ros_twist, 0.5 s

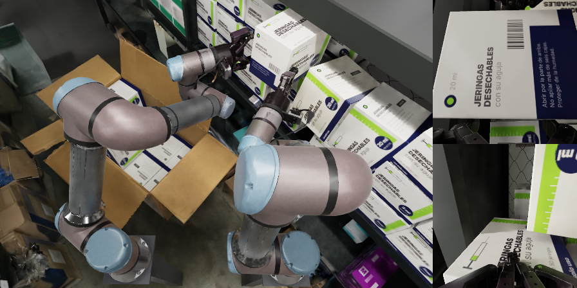R 505 -273 422, 86 -47 19, 13 -15 -98, 1. L 632 -173 420, 38 -92 3, 1 -2 -100, 88. Camera -114 -37 990, 52 1 -85, 1 -100 0

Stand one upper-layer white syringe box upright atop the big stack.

right_twist: {linear: {x: 0.034, y: -0.023, z: -0.003}, angular: {x: 0.00, y: -0.01, z: -0.08}}
right_gripper: {position: 0.000}
left_twist: {linear: {x: 0.041, y: -0.031, z: -0.003}, angular: {x: -0.01, y: -0.01, z: -0.08}}
left_gripper: {position: 0.088}
